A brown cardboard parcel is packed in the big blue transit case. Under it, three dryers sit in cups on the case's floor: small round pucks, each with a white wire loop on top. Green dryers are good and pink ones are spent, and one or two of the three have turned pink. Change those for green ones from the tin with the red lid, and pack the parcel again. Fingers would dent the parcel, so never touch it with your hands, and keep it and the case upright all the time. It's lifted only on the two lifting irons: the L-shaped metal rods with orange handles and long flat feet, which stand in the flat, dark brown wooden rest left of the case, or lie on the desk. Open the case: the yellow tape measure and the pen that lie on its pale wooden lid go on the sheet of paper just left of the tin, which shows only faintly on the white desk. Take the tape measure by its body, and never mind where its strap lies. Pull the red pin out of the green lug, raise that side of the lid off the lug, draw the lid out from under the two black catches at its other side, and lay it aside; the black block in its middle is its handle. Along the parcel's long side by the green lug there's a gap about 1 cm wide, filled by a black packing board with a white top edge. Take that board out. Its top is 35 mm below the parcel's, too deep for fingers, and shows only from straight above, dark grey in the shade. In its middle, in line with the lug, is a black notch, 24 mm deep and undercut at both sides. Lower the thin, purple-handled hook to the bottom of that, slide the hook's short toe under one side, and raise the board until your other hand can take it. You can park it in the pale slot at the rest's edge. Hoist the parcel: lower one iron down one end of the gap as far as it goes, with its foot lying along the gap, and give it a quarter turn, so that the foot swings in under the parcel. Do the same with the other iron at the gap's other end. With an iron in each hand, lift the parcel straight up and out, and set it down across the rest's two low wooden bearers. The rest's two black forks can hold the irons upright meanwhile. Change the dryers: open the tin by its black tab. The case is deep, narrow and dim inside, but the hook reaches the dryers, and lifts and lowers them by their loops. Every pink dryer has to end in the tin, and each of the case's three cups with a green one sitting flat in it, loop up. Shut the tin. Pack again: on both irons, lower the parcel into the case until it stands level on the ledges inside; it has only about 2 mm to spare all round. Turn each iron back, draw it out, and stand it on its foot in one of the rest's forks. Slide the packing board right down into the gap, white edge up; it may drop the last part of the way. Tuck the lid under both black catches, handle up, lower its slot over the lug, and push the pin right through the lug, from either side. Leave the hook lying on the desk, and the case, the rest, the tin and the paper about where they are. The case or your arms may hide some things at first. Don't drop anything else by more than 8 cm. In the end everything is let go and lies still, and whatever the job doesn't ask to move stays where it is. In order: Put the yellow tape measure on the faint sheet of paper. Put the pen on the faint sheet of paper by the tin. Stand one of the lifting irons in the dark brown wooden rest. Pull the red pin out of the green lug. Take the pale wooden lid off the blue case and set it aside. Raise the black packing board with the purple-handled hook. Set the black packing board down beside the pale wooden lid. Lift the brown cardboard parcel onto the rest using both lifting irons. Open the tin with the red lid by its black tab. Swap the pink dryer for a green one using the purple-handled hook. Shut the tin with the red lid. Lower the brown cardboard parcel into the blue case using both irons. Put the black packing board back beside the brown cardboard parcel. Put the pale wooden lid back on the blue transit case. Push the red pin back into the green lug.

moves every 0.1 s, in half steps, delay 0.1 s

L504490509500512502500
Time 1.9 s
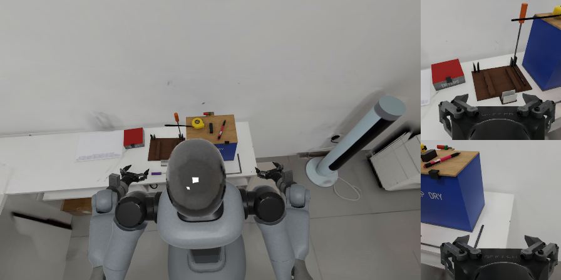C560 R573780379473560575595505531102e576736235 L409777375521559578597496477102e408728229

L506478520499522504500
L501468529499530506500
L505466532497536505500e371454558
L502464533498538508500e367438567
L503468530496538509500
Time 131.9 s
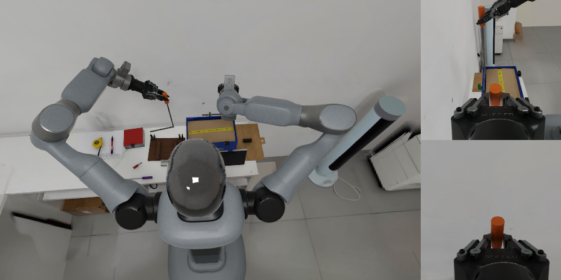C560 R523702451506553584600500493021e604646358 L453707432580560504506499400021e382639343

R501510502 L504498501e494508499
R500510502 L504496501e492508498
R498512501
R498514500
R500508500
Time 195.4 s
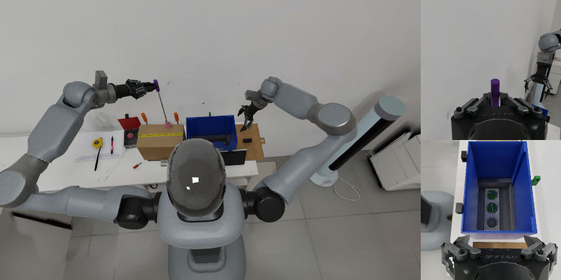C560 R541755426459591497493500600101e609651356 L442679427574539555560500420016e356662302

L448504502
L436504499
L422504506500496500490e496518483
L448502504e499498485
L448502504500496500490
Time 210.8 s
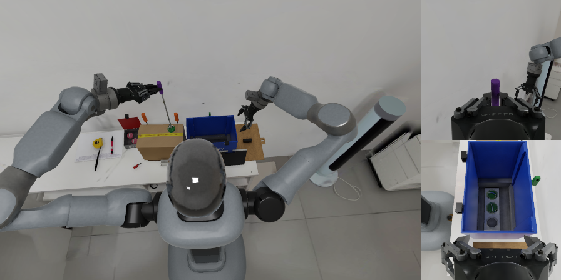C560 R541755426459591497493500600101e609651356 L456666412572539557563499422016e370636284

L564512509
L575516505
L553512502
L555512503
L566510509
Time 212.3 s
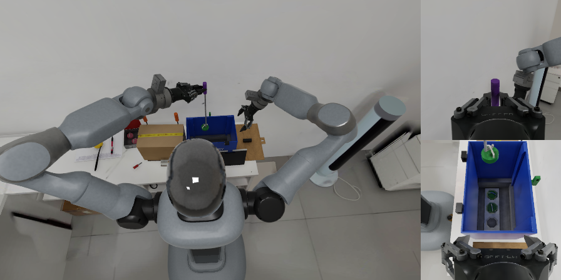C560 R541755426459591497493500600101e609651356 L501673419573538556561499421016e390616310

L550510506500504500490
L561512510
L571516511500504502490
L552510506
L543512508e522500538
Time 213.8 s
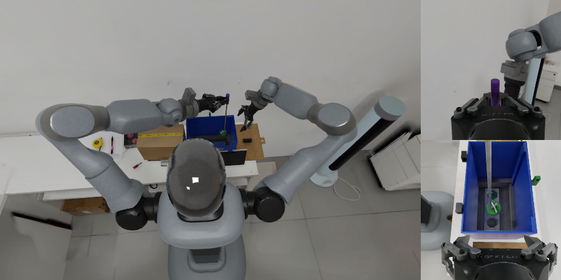C560 R541755426459591497493500600101e609651356 L523698423576538552557499418016e407616337

L501568496
L501568496
L499566498
L499566498e505530546
L500566498e501536548
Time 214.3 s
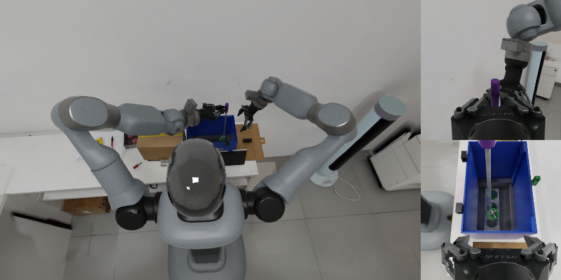C560 R541755426459591497493500600101e609651356 L523715422576538552557500418016e411620347

L501564496
L503560497
L500562498
L500554500e490544541
L500540500e478544532
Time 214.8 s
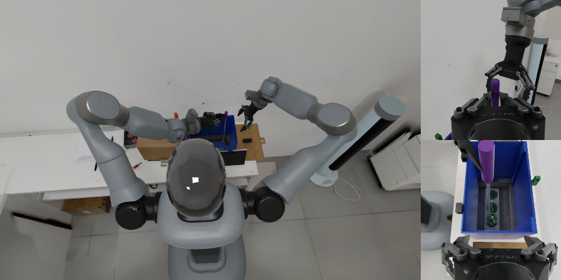C560 R541755426459591497493500600101e609651356 L523730422576539552556500417016e413628357

L502528500
L504524501
L502522500
L500520500e480530516
L500516500e474532512
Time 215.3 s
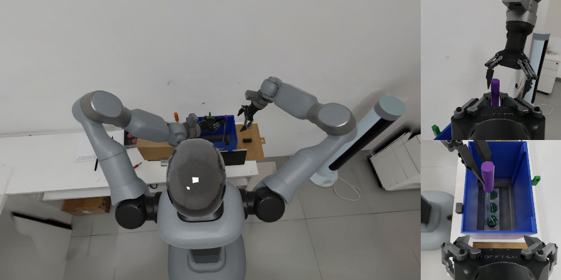C560 R541755426459591497493500600101e609651356 L523736422576539552556500417016e411635362

L500510500
L502508500
L502508500
L502510500e488520509
L502510500e486522509
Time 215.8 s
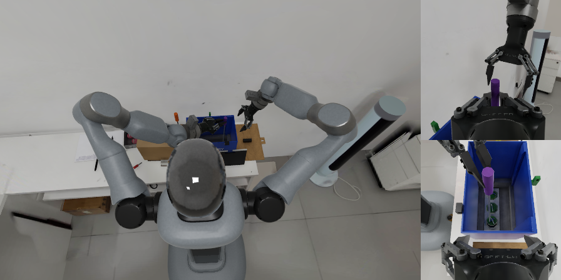C560 R541755426459591497493500600101e609651356 L523739422576539552557499418016e408639364

L501504502
hold
hold
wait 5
L502510499
L506520499
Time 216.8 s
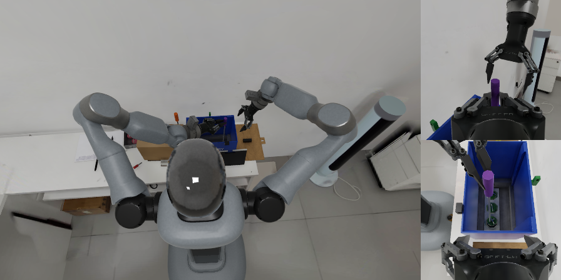C560 R541755426459591497493500600101e609651356 L523740422576538552557499418016e407642366

L505518497
L500516498
L500518500e489524510
L499518498e486526509
L500510500
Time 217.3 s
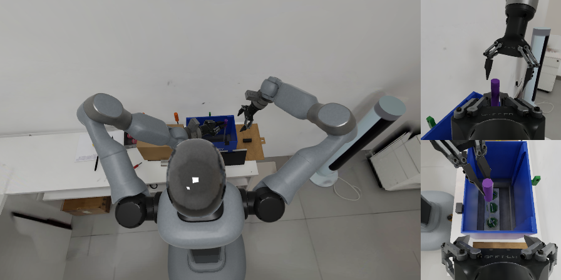C560 R541755426459591497493500600101e609651356 L523744422576539552557499418016e407646368

L502510500
L500512500
L500510498
L499512498e488518505
L499514498e488522505
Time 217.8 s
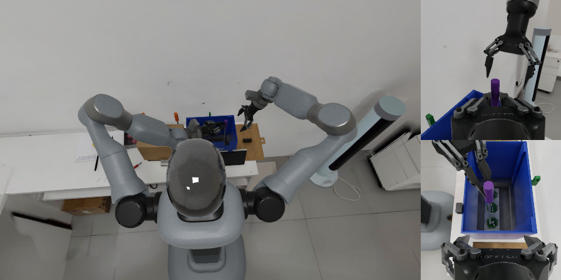C560 R541755426459591497493500600101e609651356 L524746422576538552557499418016e406648369

L500510500
hold
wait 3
L503500497
L503500495
L507500489
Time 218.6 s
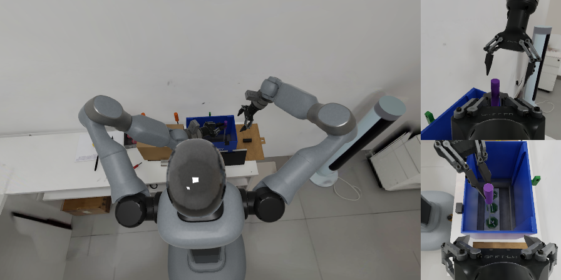C560 R541755426459591497493500600101e609651356 L524747422576539552557499418016e405651370

L510502484
L510500482
L510500482e495512503
L507476489e484498490
L501452496
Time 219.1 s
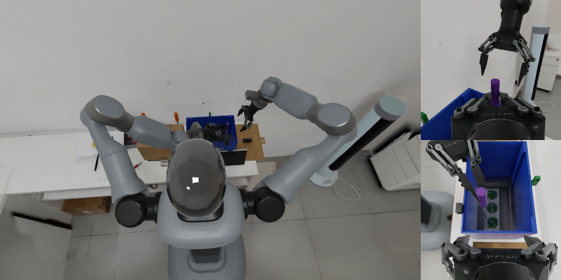C560 R541755426459591497493500600101e609651356 L526746419576539552557499418016e405650369

L502430500
L501426496
L501434496
L501444496
L501470496
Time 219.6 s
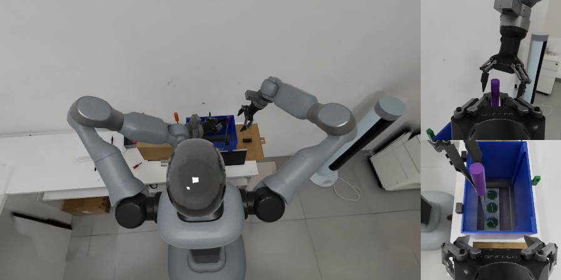C560 R541755426459591497493500600101e609651356 L526730419576539552557499418016e400643362

L500490498
L499502496
hold
hold
hold
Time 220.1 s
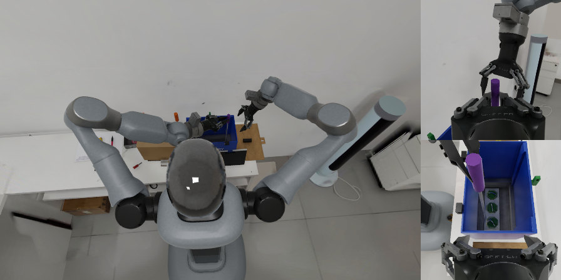C560 R541755426459591497493500600101e609651356 L526728418576539552557499418016e399640359

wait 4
L500478500
L500456502
L503414503
L502390500
L504374501
L504378501
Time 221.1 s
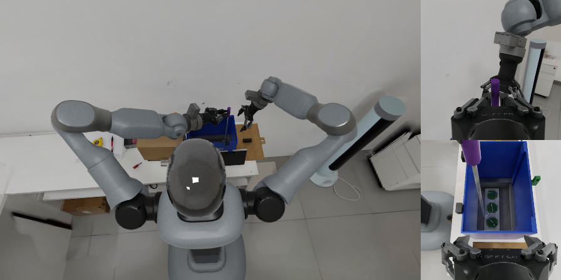C560 R541755426459591497493500600101e609651356 L525709418576540552557498418016e394634350

L503376503
L503376505
L499410504503500503490
L495444503504500509490
L485470494500502516490
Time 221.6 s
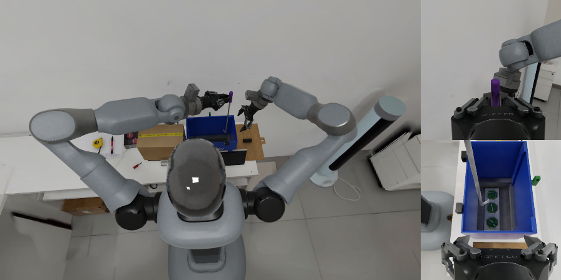C560 R541755426459591497493500600101e609651356 L525686418574542552557501418016e391626337

L478474489501506521490
L461488483500506527490
L445500479498506533490
L440512478497508532490
L441520480497508530490
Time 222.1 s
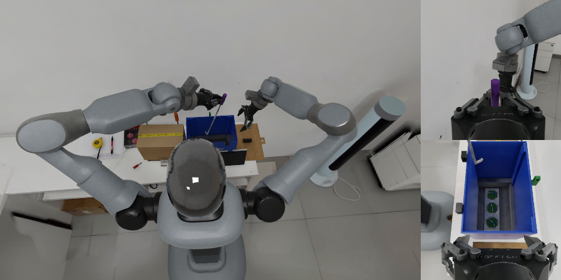C560 R541755426459591497493500600101e609651356 L514685412564562545549513414016e391621328

L458518488497504522490e519470461
L460522486495504519490e529464457
L448536484493504523490
L446540485493504523490
L452542485492504519490e529474472
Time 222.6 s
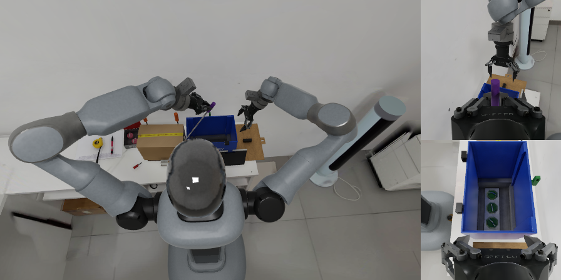C560 R541755426459591497493500600101e609651356 L501694406552576538541517410016e395616320

L452546485490504518490e540466470
L445550487491504520490
L465534492493502513490
L470536489491502510490e538476486
L460550486490504514490e551470485
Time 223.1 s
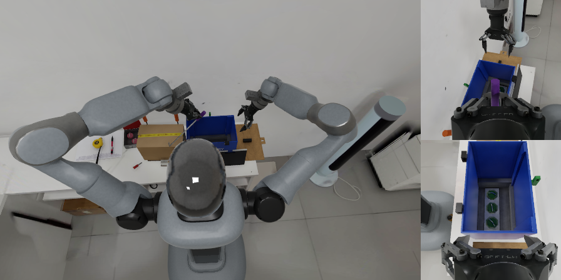C560 R541755426459591497493500600101e609651356 L492704402543585529535514407016e400611317

L449556488490502516490
L467538492491502510490
L471542491492502508490e543482500
L463552489491502510490e551480502
L452560487489502514490
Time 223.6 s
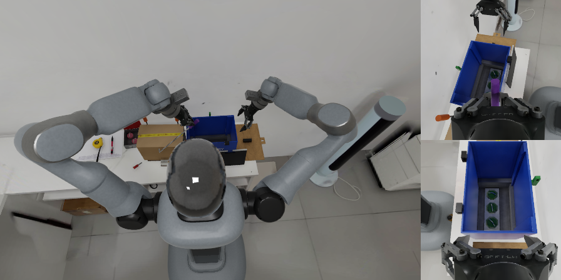C560 R541755426459591497493500600101e609651356 L482716399534591521532510406016e409607317

L469540491492502508490
L473542492492502506490
L465552490492504506490e522498522
L458564486490502508490e522500528
L471542491492500506490
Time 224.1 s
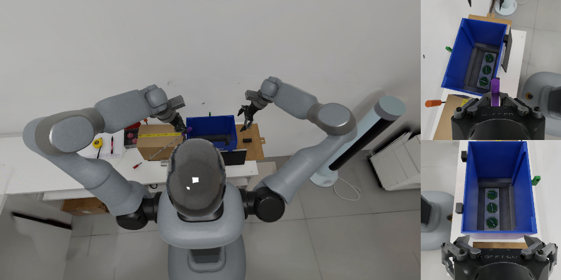C560 R541755426459591497493500600101e609651356 L473729397529595513529505404016e413607322

L473544492494502507490
L467554492494504507490
L460564488492502506490
L473542494495502503490
L473542494497502503490
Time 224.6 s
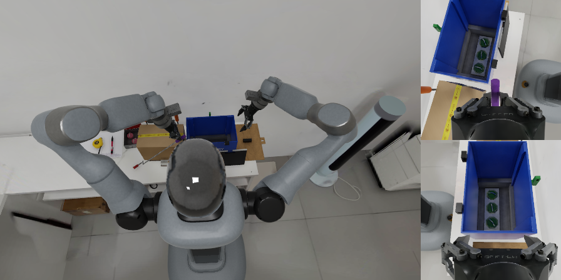C560 R541755426459591497493500600101e609651356 L465741394524597507527500404016e413609329

L467554492497502505490
L460564486495502505490
L475542492e479520526
L473542492497502503490e478520524
L467552492497504505490
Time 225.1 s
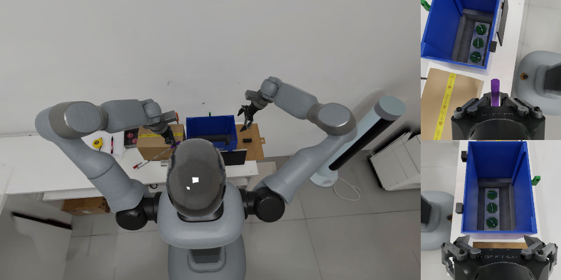C560 R541755426459591497493500600101e609651356 L458753393521598505525499403016e410613335

L462562487497502505490
L473542492
L472542489499502504490
L463550491498504508490
L457560484496504509490
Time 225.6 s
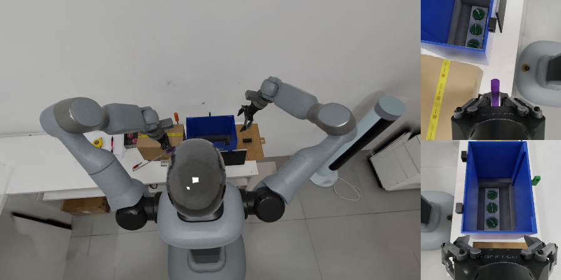C560 R541755426459591497493500600101e609651356 L449766390516599502523498403016e408618342

L471540491
L469538491499502506490e495518521
L459548490500504510490
L452556485497504512490
L468536488498502508490
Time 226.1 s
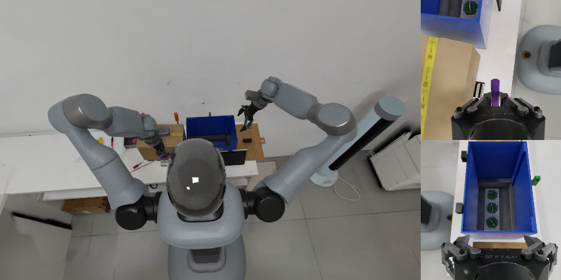C560 R541755426459591497493500600101e609651356 L439778387509600500520498402016e409623349

L467536490500502510490
L456546487499504514490
L447554479496506516490
L465534490499504512490
L465534490499502512490e497524522
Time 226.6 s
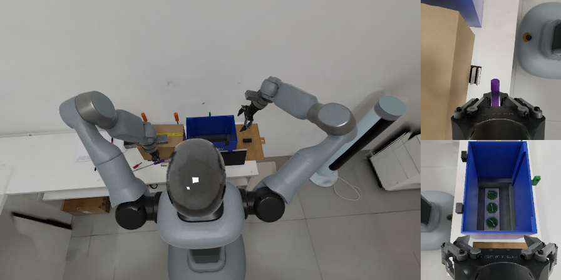C560 R541755426459591497493500600101e609651356 L429788384499600499518499402016e410629356

L456544487498504516490e497534530
L453552483498506518490
L469534491499504512490
L468534488497504512490
L455544489498504516490
